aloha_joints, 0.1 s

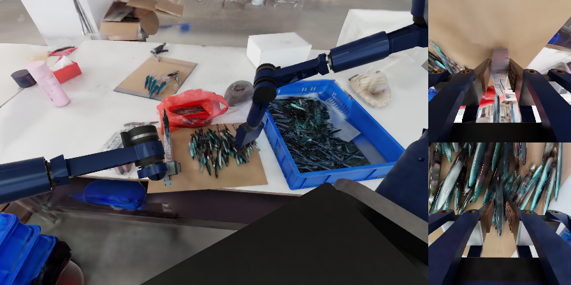R joints -20 27 -100 81 54 47, 439 -371 31, 18 2 -98, 10 -99 0, 20. L joints 3 101 -57 128 -61 -82, 476 -79 53, 56 -17 -81, 28 96 0, 24. Torso joints 60. Base. Head -27 48. Camera 16 -29 683, 59 -31 -74, -46 -89 0
[0.055, 1.764, -1.001, 2.234, -1.066, -1.424, 0.32, -0.343, 0.469, -1.748, 1.412, 0.937, 0.829, 0.26, 0.060, 0.000, 0.000, 0.000, -0.471, 0.837]

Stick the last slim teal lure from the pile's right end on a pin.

[0.055, 1.764, -1.001, 2.234, -1.066, -1.424, 0.25, -0.344, 0.470, -1.747, 1.411, 0.937, 0.830, 0.23, 0.060, 0.000, 0.000, 0.000, -0.470, 0.836]
